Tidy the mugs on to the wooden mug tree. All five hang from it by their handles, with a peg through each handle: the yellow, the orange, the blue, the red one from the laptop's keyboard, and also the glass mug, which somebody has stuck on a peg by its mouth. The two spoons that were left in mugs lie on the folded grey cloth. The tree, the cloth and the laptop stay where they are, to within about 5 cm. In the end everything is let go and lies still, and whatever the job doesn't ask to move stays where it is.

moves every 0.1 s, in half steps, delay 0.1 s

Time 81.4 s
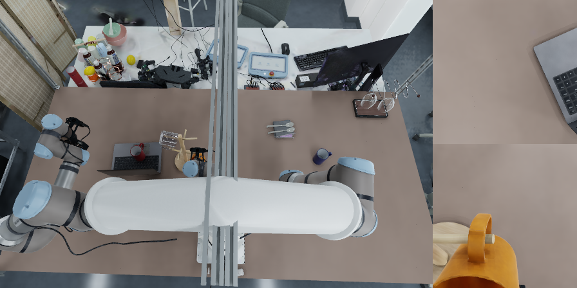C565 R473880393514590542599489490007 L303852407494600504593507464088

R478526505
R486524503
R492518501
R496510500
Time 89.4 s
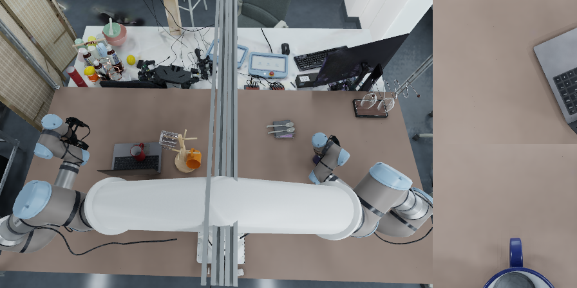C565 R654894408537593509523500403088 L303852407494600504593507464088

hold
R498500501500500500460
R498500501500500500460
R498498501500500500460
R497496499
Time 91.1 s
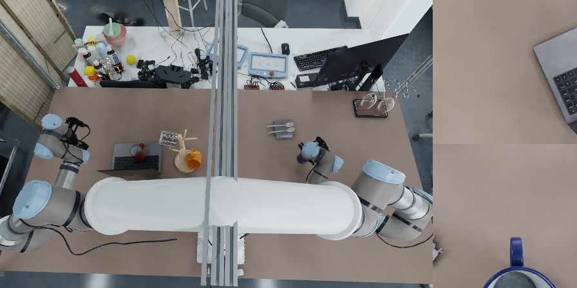C565 R619881404519593532559516421071 L303852407494600504593507464088

R262454457527418519490
R263454455528416521490
R264454452528416521490
R261454449528414521490
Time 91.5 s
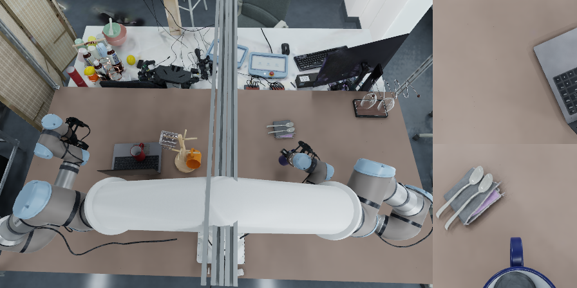C565 R591876399498589545580529448071 L303852407494600504593507464088

R262452447528414521490
R262452442531414522490
R262452438531414522490
R265454434531412522490
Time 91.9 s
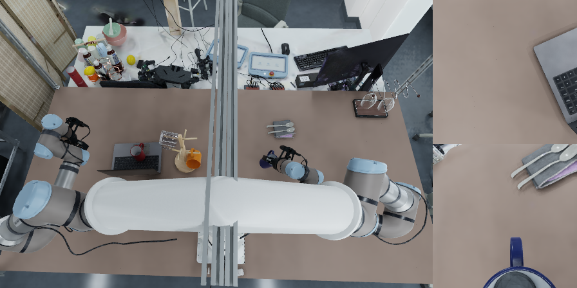C565 R562870392472582550590540484071 L303852407494600504593507464088

R268454429531412522490
R270454424533412521490
R272454419533412521490
R273454416534412520490
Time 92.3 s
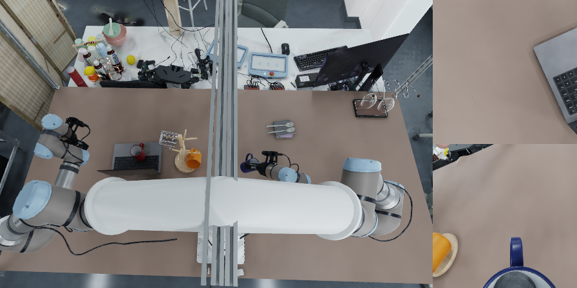C565 R534865384447572545585548522071 L303852407494600504593507464088

R273454416539412521490
R272454419541414520490
R270456435544418518490
R265458450546424518490
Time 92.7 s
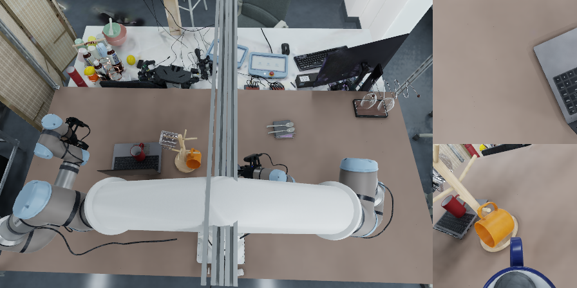C565 R506860374428561532566548558071 L303852407494600504593507464088

R264460472547430515490
R262464490547436515490
R274466507547442513490
R285470519544448512490
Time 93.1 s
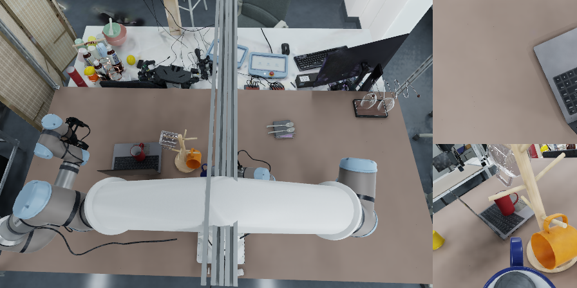C565 R477856371416551520543538582071 L303852407494600504593507464088

R314472527537456511490
R339476529532462509490
R375482528525470507490
R403486527519478505490
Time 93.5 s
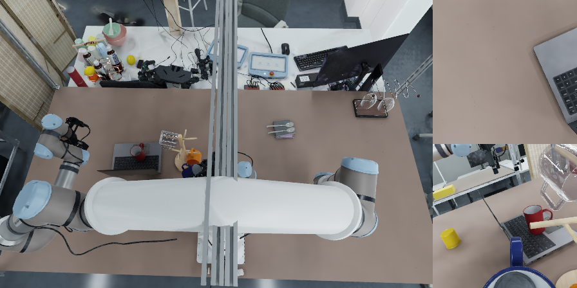C565 R455854373411545512526526593071 L303852407494600504593507464088

R434490523514484503490
R455492521510490503490
R474494515505494502490
R486496512
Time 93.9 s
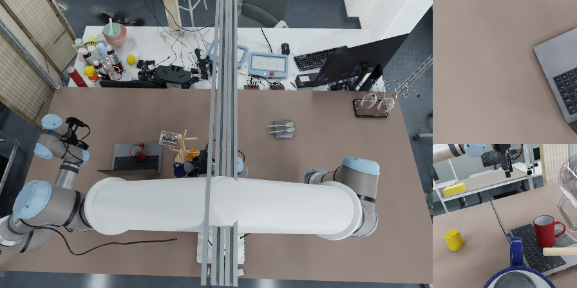C565 R448853376410543508519522596071 L303852407494600504593507464088

R492496508
R496496506
R498496505
R500496504
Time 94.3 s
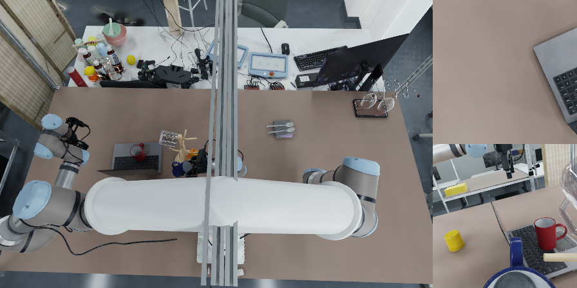C565 R447853376410543508519522596071 L303852407494600504593507464088

R502496504
R502498504
hold
hold
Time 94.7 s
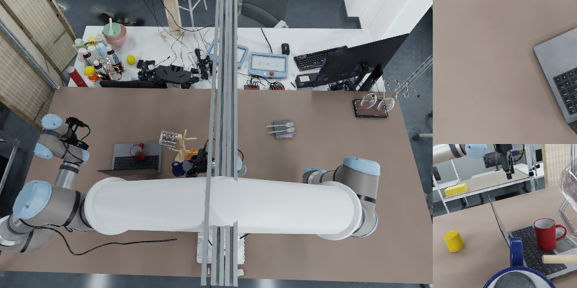C565 R447853377410542508519521596071 L303852407494600504593507464088

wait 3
R503504507502500499490
R504508516503500497490
R507510527
R510512539
R509512548
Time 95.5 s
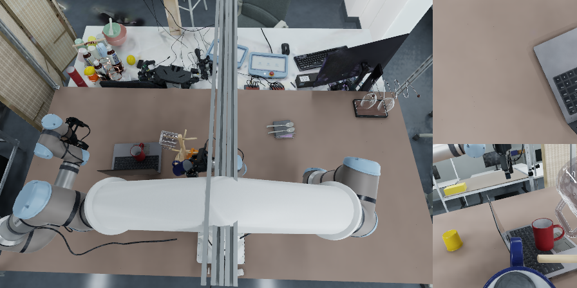C565 R447854379410543508519520596071 L303852407494600504593507464088

R511512554
R509512555
R509512555
R509516548
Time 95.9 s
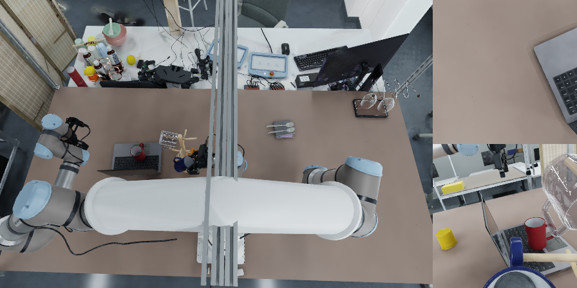C565 R449855385410544509519519596071 L303852407494600504593507464088

R507522543
R506524530
R503524518
R502518510
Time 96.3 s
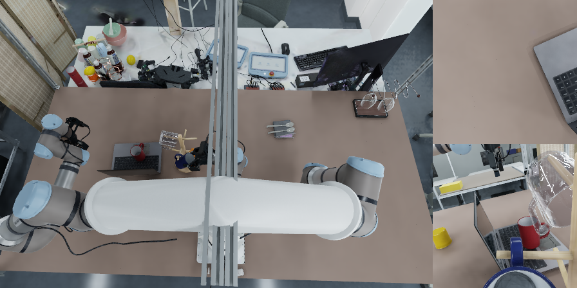C565 R449858390410544509519519596071 L303852407494600504593507464088

R500510504
R501506502
hold
hold
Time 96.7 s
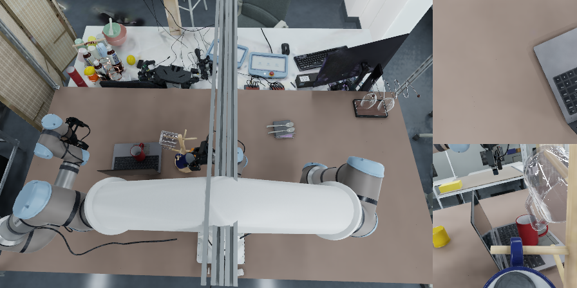C565 R450859391410544509519519596071 L303852407494600504593507464088

hold
hold
R500500500500500500517 L515496500498492496500
R500500500500500500517 L530492500498486494500
R500498500500500500517 L567482500497470488500
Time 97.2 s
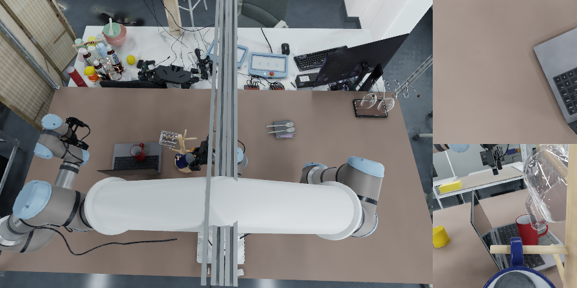C565 R450859391410544509519520596071 L304852407495600504594506466088

R500498500500500500517 L598472503499456483500
R502498499500500500515 L639460501500438474500
L672450503502424469500
R519490499 L695442502502416462500
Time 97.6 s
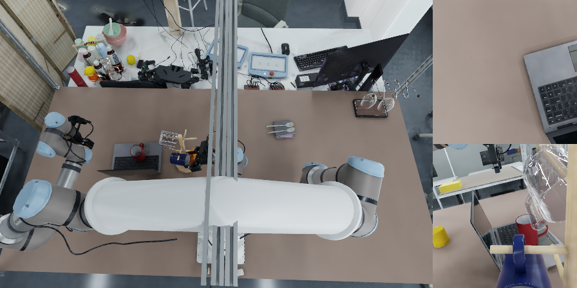C565 R450859391410544509519520596088 L317848407502600504599498485088

R538482497 L711436502501410461500
R562476498 L717430502498408458500
R577472498 L721426500492408456500
R598484518498504494500 L721424500488410455500
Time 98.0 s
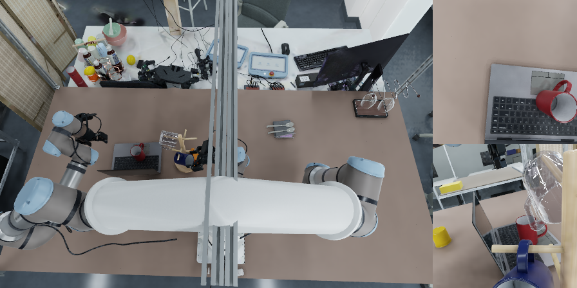C565 R454856390410543509519520596088 L342840408517598508596482523088

R613496538495508489500 L721422500483412453500
R640514568494514481500 L721420500477412453500
R664526593492518475500 L721418500475414454500
R681536609490520471500 L716418500471416456500
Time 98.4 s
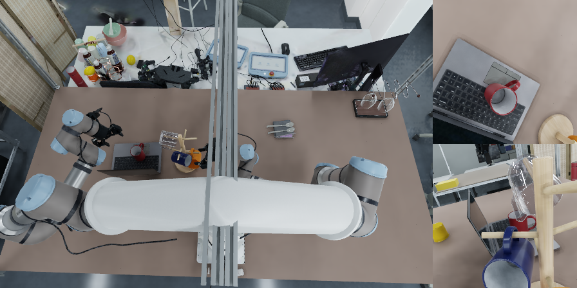C565 R469856396413548511523520595088 L368831408532594510575468557088

R695542621490522470500 L712418499469420456500
R699546626489524468500 L693424501471428462500
R702548629491526467500 L676430501473434466500
R703548631491526467500 L647440500480444472500
